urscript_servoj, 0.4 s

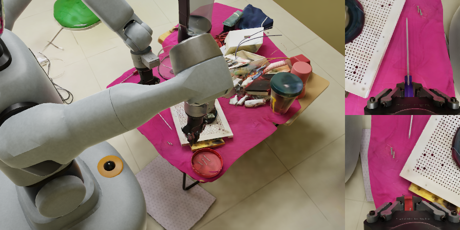R joints 48 69 -119 96 61 -27 -32, 456 -151 65, 0 0 -100, 99 11 0, 14. L joints -44 -64 117 -94 -68 18 28, 448 97 40, -1 -25 -97, -100 3 1, 16. Camera 1 -663 1038, 37 52 -77, 82 -58 0
servoj([0.8434, 1.1961, -2.0788, 1.6695, 1.0700, -0.4749, -0.5596]) # right
rq_move(219) # right
servoj([-0.7651, -1.1225, 2.0387, -1.6489, -1.1928, 0.3149, 0.4818]) # left
rq_move(216) # left

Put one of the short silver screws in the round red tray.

servoj([0.8341, 1.2823, -2.0428, 1.7268, 1.1891, -0.5358, -0.4575]) # right
servoj([-0.7260, -1.1165, 2.0692, -1.5757, -1.1366, 0.2413, 0.5200]) # left
rq_move(255) # left
